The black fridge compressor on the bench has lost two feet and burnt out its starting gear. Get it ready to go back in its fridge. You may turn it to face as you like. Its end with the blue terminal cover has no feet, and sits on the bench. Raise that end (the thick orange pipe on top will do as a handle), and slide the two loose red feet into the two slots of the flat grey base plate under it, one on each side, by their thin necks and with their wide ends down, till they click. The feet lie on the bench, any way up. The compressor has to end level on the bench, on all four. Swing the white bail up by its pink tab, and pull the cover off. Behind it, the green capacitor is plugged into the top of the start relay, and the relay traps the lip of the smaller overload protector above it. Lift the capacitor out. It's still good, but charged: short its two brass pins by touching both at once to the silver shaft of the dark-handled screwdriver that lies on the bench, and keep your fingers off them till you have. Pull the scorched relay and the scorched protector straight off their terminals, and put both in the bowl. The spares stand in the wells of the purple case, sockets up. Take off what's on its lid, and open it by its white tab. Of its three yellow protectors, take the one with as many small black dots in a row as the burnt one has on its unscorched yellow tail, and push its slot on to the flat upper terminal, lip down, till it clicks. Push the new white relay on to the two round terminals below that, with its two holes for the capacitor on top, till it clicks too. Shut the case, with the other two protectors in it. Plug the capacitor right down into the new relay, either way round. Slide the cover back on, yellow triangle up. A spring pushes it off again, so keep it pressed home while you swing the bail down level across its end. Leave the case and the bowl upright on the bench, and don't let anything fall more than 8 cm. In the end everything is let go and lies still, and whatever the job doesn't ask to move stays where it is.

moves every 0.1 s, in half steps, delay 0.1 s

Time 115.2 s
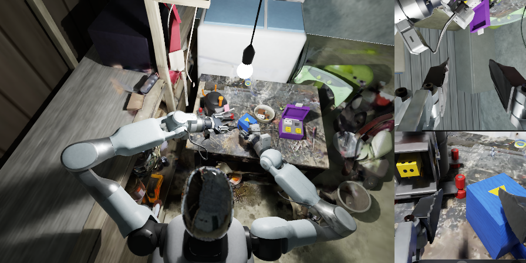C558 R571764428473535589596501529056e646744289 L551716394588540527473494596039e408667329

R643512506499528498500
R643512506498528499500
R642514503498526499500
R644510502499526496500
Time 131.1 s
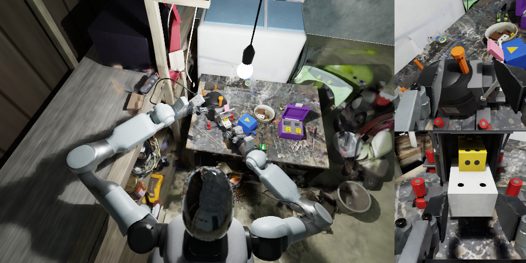C558 R548773432461529587591499541042e635763296 L525726435570542558551529419050e399692336

R498500507
hold
hold
R500500500501500502514
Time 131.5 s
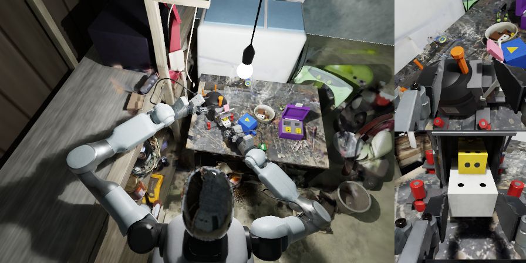C558 R547773434461529587591499541042e633764298 L525726435570542558551529419050e399692336

R500500500501500502514
R500502500500500500511
hold
R514490469
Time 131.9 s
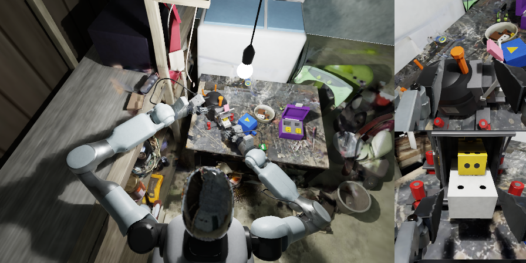C558 R547773434460529587591500541054e634763297 L525726435570542558551529419050e399692336

R528480440
R561462443504512499460
R581452458504524501460
R602442479507534502460
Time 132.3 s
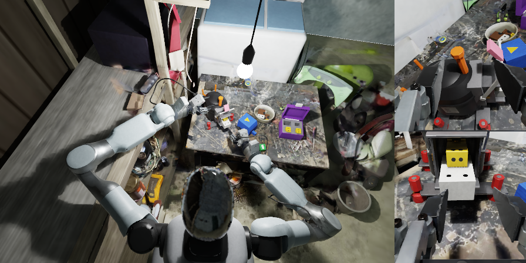C558 R557769426466528590594500535036e640758289 L525726435570542558551529419050e399692336

R613436494509542502474
R617436502509546502487
R616436504507544502500e490520495
R617438508505542503500e485524506
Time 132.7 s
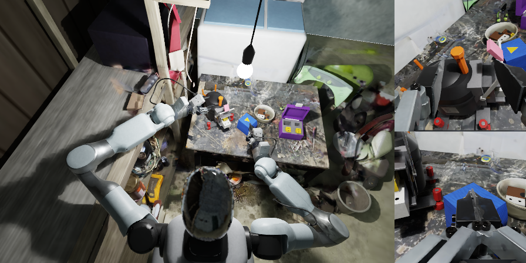C558 R581757425496523597600499505000e642755284 L525726435570542558551529419050e399692336

R620440511505542503500
R622442519499538502500
R624446527493534504500
R628448540487526504500
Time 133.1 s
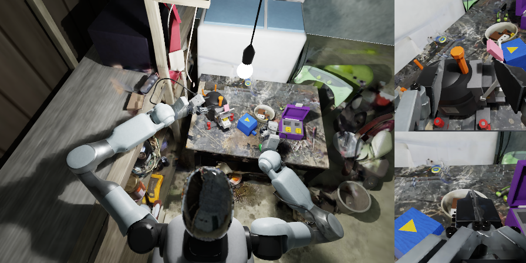C558 R603748427520524595598501479000e640758287 L525726435570542558551529419050e399692336

R627460549479518506500e514450554
R627470565469508509500e526416561
R626480576459498508500
R628492582449490511500
